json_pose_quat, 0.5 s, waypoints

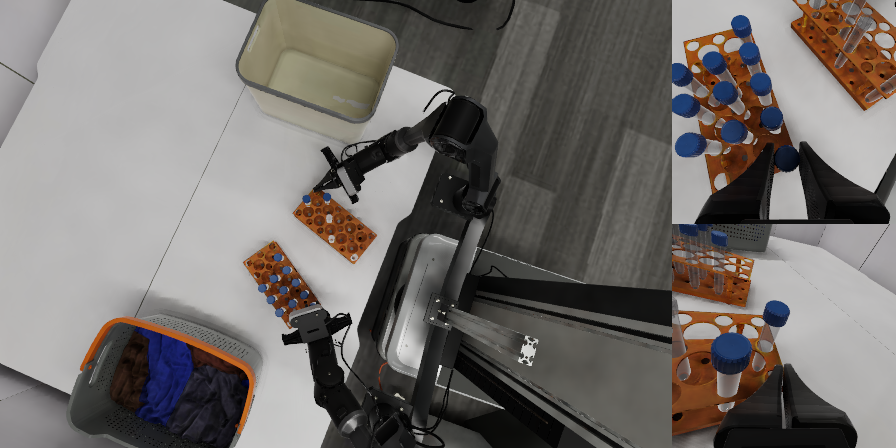R 384 -178 71, 62 67 -40, 78 -55 28, 0. L 273 115 112, 39 -46 -79, -77 -64 -1, 20. Camera 270 8 1033, 3 -12 -99, -92 -39 1
{"right": {"position": [0.384, -0.178, 0.071], "rotation": [0.138, -0.704, -0.452, -0.530], "gripper": 0.000}, "left": {"position": [0.273, 0.115, 0.112], "rotation": [0.131, 0.856, -0.405, 0.292], "gripper": 0.020}}

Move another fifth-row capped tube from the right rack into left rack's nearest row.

{"right": {"position": [0.380, -0.180, 0.061], "rotation": [0.139, -0.717, -0.454, -0.511]}, "left": {"position": [0.271, 0.114, 0.106], "rotation": [0.131, 0.858, -0.405, 0.288], "gripper": 0.035}}
